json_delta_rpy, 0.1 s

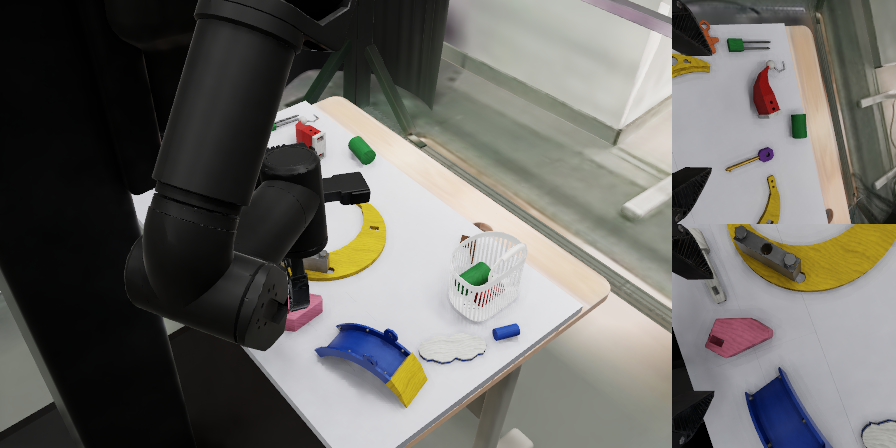R 75 -97 71, 0 0 -100, -33 -94 0, 107. L 244 267 177, 55 -15 -82, -26 -97 1, 107. Camera -320 -720 898, 45 58 -68, 79 -61 0

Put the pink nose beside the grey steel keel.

{"right": {"position": {"x": -0.3, "y": 0.6, "z": 0.4}}, "left": {"grip": 1.00}}
